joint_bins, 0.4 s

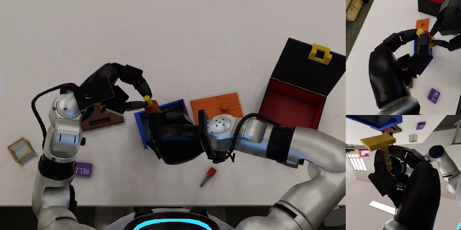R joints -61 -58 81 -25 -89 -13 -23, 262 7 106, 78 35 -51, -55 78 -29, 11, tips 6 76 128, 5 95 124, -40 44 61. L joints -23 25 -4 -21 -4 54 -41, 290 41 159, -34 -89 -30, -94 34 8, 9, tips -1 -79 128, 0 -92 130, -41 -42 56. Camera 0 -15 874, 34 0 -94, -2 -100 -1

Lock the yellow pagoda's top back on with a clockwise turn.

127 128 128 127 129 127 129 0 128 128 128 128 128 128 128 128 128 128 127 128 128 130 128 127 0 128 128 128 128 128 128 128 128 128
